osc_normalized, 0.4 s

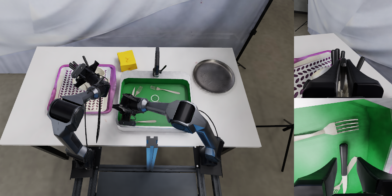R 233 97 61, 24 7 -97, 14 98 11, 33. L 420 344 209, 71 66 -25, 70 -66 27, 11. Camera -170 3 974, 47 -1 -88, -2 -100 0

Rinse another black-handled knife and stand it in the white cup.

[0.001, -0.002, -0.030, 0.000, 0.000, 0.000, 0.32, 0.000, 0.000, 0.000, -0.003, 0.001, -0.002, 0.15]
